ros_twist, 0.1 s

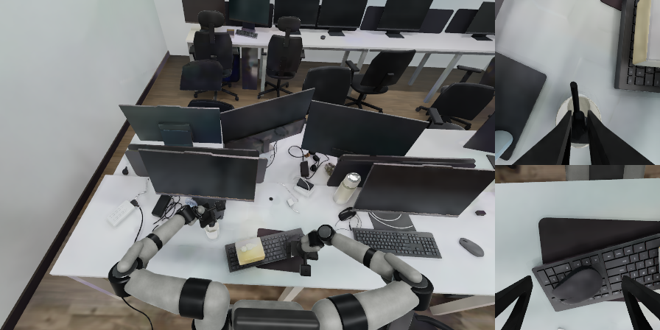R 298 -176 134, -2 1 -100, 1 100 1, 89. L 437 232 161, 18 -41 -89, -92 -38 -1, 15. Camera -50 76 1176, 64 1 -77, 5 -100 3

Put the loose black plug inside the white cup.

right_twist: {linear: {x: 0.000, y: 0.000, z: 0.000}, angular: {x: 0.00, y: 0.00, z: 0.00}}
right_gripper: {position: 0.090}
left_twist: {linear: {x: -0.002, y: 0.007, z: -0.049}, angular: {x: 0.00, y: 0.00, z: 0.00}}
left_gripper: {position: 0.011}
